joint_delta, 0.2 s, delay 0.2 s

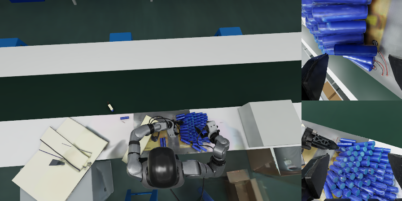R joints 3 -49 -53 -38 26 81 61, 232 -279 199, 73 32 -60, 37 -93 -4, 80. L joints -86 12 -103 27 22 -5 -10, 284 -160 49, 21 -71 -67, 9 69 -71, 79. Camera 68 55 1104, 36 -2 -93, -6 -100 0

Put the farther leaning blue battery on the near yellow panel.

L499501505497499510498501
